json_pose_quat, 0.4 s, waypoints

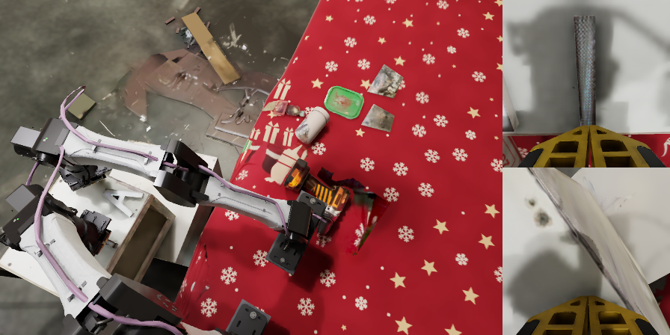R 518 -3 423, 16 6 -99, -45 -88 -13, 0. L 388 107 449, 3 0 -100, 12 -99 0, 0. Camera 37 19 1180, 18 -31 -93, -86 -50 0
{"right": {"position": [0.518, -0.003, 0.423], "rotation": [0.048, -0.968, 0.236, -0.070], "gripper": 0.000}, "left": {"position": [0.388, 0.107, 0.449], "rotation": [0.001, 0.998, 0.060, 0.015], "gripper": 0.000}}

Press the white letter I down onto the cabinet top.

{"right": {"position": [0.516, -0.004, 0.393], "rotation": [0.035, -0.970, 0.237, -0.052]}, "left": {"position": [0.391, 0.108, 0.437], "rotation": [-0.002, 0.998, 0.060, -0.001]}}
